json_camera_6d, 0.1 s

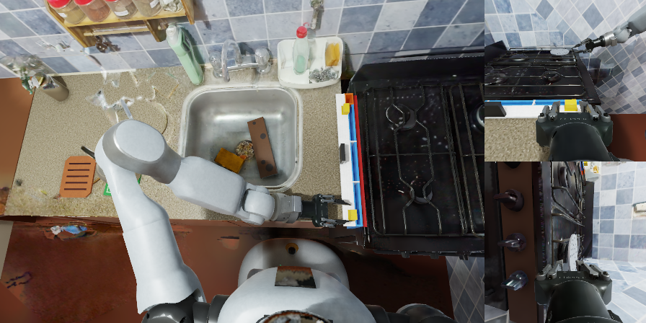R 787 198 798, 9 -84 53, -14 -54 -83, 30. L 313 151 871, 94 12 31, -4 96 -26, 45. Camera 1363, -16 -27 -95
{"right": {"position": [0.787, 0.198, 0.798], "rotation": [-0.987, -0.001, 0.162, -0.136, -0.540, -0.831], "gripper": 0.030}, "left": {"position": [0.313, 0.151, 0.871], "rotation": [0.329, -0.234, -0.915, -0.037, 0.965, -0.260], "gripper": 0.045}}

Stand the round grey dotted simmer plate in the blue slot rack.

{"right": {"position": [0.785, 0.179, 0.809], "rotation": [-0.987, 0.005, 0.159, -0.136, -0.536, -0.833], "gripper": 0.029}, "left": {"position": [0.289, 0.148, 0.861], "rotation": [0.367, -0.220, -0.904, -0.045, 0.966, -0.253], "gripper": 0.046}}
